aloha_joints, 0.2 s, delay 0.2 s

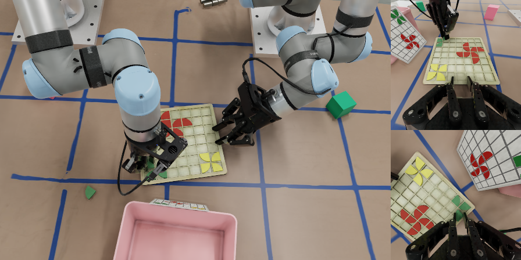R joints 109 -63 105 -134 -91 -35, 513 -57 26, 0 0 -100, 81 -59 0, 23. L joints -80 -111 -141 -17 45 90, 420 125 19, 12 -70 -71, -99 -17 0, 39. Camera 866 10 817, -50 6 -87, 0 100 7
[-1.394, -1.933, -2.468, -0.297, 0.787, 1.567, 0.44, 1.906, -1.096, 1.837, -2.341, -1.585, -0.609, 0.26]

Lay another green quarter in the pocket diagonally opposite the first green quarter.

[-1.394, -1.933, -2.468, -0.297, 0.787, 1.567, 0.44, 1.908, -1.094, 1.840, -2.345, -1.585, -0.607, 0.00]
